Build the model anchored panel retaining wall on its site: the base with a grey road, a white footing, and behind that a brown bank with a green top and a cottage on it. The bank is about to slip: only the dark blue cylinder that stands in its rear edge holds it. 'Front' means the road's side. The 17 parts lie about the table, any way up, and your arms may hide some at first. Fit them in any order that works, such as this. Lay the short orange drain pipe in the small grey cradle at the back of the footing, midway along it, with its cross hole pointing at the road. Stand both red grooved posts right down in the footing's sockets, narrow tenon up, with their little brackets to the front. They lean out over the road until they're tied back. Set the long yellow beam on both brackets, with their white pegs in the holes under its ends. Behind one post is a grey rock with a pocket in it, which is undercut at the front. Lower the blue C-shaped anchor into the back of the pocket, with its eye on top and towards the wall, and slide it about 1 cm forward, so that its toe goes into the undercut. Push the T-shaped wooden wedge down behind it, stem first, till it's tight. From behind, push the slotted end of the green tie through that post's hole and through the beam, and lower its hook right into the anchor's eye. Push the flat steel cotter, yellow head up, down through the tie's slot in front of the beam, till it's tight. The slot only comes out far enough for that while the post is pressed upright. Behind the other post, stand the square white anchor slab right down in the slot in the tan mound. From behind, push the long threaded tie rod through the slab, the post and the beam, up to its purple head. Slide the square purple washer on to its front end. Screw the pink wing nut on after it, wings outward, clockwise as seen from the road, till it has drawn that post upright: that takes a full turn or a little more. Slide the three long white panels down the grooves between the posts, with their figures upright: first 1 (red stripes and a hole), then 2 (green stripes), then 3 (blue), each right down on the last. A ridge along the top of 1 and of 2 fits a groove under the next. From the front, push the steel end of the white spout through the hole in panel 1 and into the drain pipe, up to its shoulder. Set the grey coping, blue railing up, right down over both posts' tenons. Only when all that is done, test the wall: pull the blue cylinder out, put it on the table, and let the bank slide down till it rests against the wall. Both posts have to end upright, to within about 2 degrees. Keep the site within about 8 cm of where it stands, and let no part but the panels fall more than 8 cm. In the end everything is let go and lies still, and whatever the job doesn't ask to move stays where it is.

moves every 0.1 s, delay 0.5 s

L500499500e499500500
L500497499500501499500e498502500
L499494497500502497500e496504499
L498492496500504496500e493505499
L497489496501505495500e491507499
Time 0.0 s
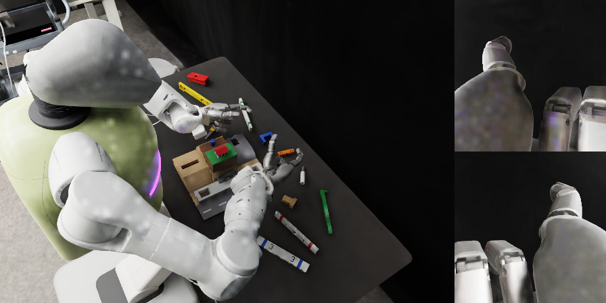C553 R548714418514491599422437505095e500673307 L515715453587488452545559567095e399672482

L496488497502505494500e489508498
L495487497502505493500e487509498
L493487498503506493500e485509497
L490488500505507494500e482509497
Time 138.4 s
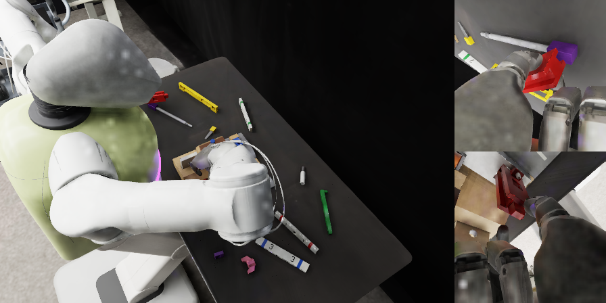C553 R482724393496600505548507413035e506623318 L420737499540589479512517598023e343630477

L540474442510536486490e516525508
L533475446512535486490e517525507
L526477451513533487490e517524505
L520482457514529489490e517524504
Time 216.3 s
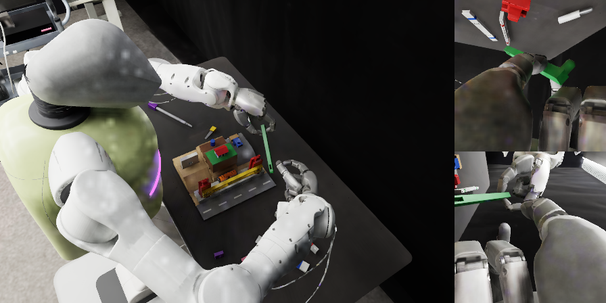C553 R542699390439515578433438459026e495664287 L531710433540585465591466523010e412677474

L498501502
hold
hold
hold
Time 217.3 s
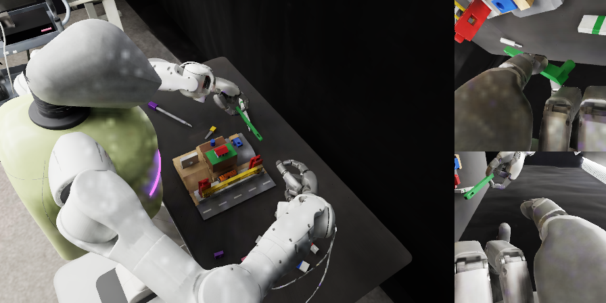C553 R542699390439515578433438459026e495664287 L514726467540584462575495566010e392681478

hold
hold
L501501499500500501492
L501501497499500503492
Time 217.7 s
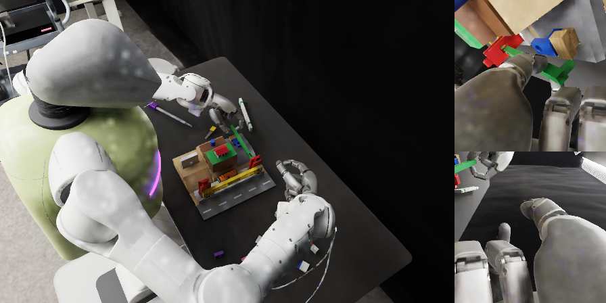C553 R542699390439515578433438459026e495664287 L509733451529580447578512561010e391686475

L501501497
L501501498
L502501497
L502500497
L501500498
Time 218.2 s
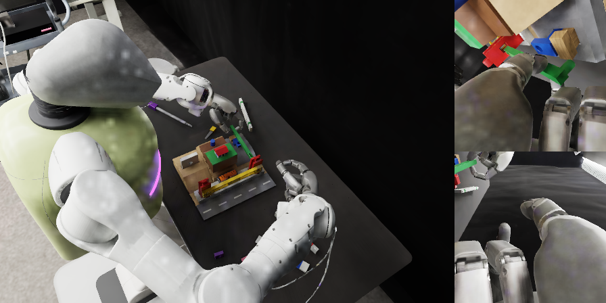C553 R542699390439515578433438459026e495664287 L509733451528580447578513561010e391686475

L501500498
L502500497
L502500496
L502500498
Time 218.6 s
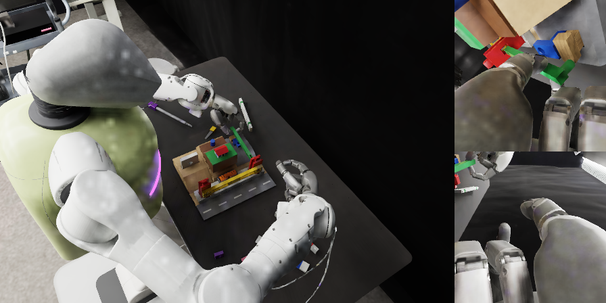C553 R542699390439515578433438459026e495664287 L509734450527580446578515561010e392686474

L502500498
L502500497
L502501497
L502501497
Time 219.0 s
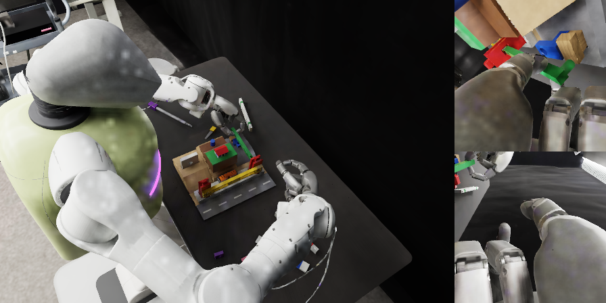C553 R542699390439515578433438459026e495664287 L510734449527580446578515561010e393687474

L501500498
L502500498
L502500497
L502500497
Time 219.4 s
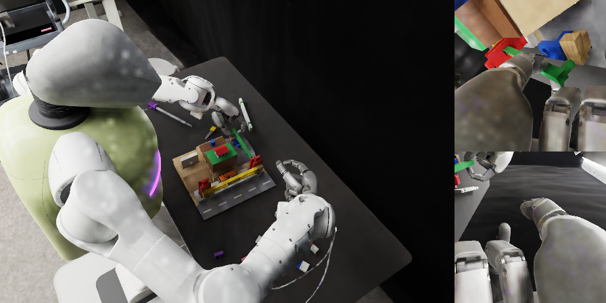C553 R542699390439515578433438459026e495664287 L510734448527580446578515561010e393687474

L502500497
L502500498
L502500498
L502500498
